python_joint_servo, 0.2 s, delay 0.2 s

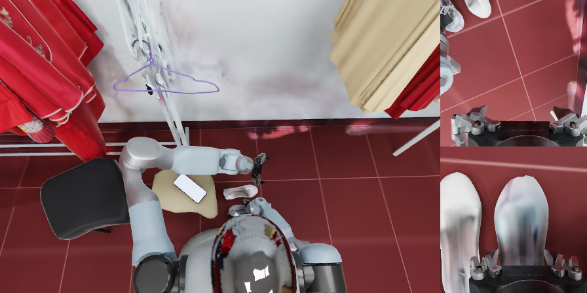R joints -57 79 -3 57 122 8 41, 292 -102 66, 13 19 -97, -99 -8 -15, 72. L joints 150 74 -91 -95 128 -19 -11, 403 -190 491, 9 -63 -77, 91 -26 32, 103. Camera 52 47 1631, 39 -1 -92, -3 -100 0
right.servo_j([-1.001, 1.376, -0.051, 0.998, 2.130, 0.136, 0.712])
right.gripper.move(0.072)
left.servo_j([2.626, 1.293, -1.592, -1.664, 2.240, -0.331, -0.195])
left.gripper.move(0.103)

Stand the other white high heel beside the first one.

right.servo_j([-0.959, 1.394, -0.088, 0.893, 2.166, 0.120, 0.656])
right.gripper.move(0.037)
left.gripper.move(0.104)
